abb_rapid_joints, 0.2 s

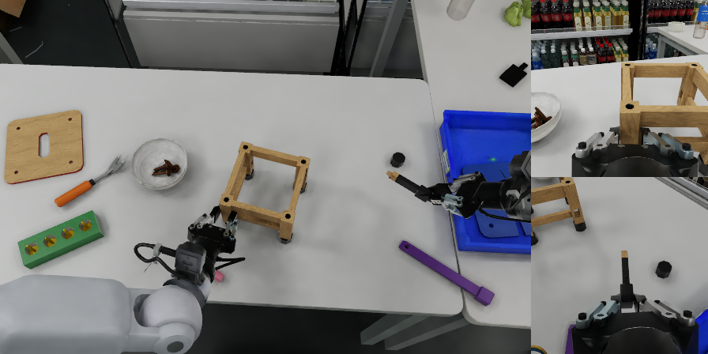R joints 14 21 -64 81 52 -22 -45, 564 -288 85, 34 55 -76, 84 -54 -1, 18. L joints -14 -40 91 -121 -87 -15 -61, 508 115 78, 85 -18 -49, -21 -98 0, 24. Camera 167 14 896, 45 3 -89, 7 -100 0
T_ROB_R: MoveAbsJ [14.0,21.4,-63.7,81.2,51.6,-21.7,-44.9], vmax, fine, tool0;
T_ROB_R: g_MoveTo 17.7;
T_ROB_L: MoveAbsJ [-14.3,-40.4,91.2,-121.3,-87.2,-14.7,-60.9], vmax, fine, tool0;
T_ROB_L: g_MoveTo 23.9;

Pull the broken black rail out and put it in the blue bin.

T_ROB_R: MoveAbsJ [13.9,17.4,-63.1,82.4,53.5,-23.2,-43.0], vmax, fine, tool0;
T_ROB_R: g_MoveTo 0.0;
T_ROB_L: g_MoveTo 0.0;
